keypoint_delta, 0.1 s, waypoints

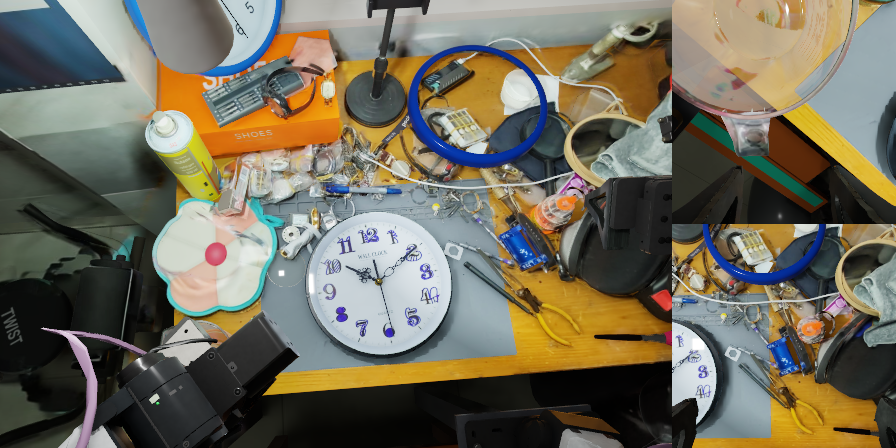R 319 449 156, -4 88 48, 100 1 7, 90. L -124 618 -41, 2 100 2, 66 -3 75, 44. Camera 760, 0 96 28, 100 0 0

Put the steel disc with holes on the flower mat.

R500500500 L505491540503503494487498496
